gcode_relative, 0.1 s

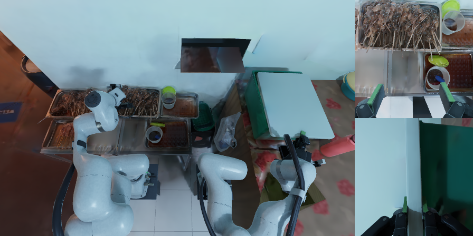R 172 -726 263, 89 -45 0, -1 -1 -100, 23. L 344 315 272, 44 -1 -90, 2 -100 2, 91. Camera -172 -19 1125, 46 0 -89, 0 -100 0

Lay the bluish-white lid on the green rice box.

T1 G91 G1 X-0.3 Y-0.4 Z0.1 A0.0 B0.0 C0.0 S0.1
